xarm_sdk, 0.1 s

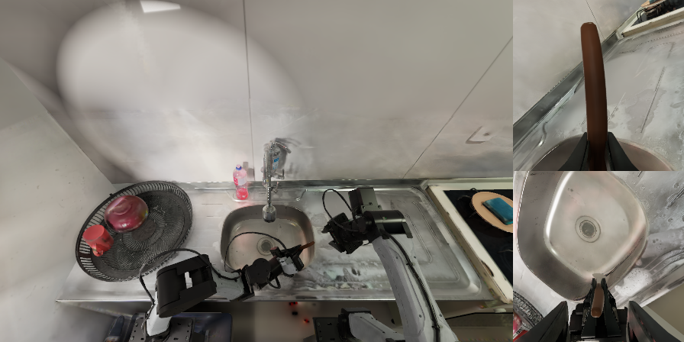R 233 -252 355, 28 32 -90, -78 -47 -41, 39. L 229 -165 259, 57 -82 -4, -75 -50 -44, 11. Camera -59 -40 1013, 66 3 -75, 0 -100 -3
right.set_servo_cartesian([232.8, -251.9, 354.9, -155.5, 6.7, -55.6])
right.set_gripper_position(339)
left.set_servo_cartesian([228.9, -165.4, 258.7, -94.5, -63.7, -141.1])
left.set_gripper_position(95)

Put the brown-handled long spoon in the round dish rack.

right.set_servo_cartesian([248.4, -278.9, 359.1, -154.6, 6.2, -58.8])
right.set_gripper_position(346)
left.set_servo_cartesian([230.3, -147.2, 275.4, -94.7, -66.1, -138.0])
left.set_gripper_position(0)
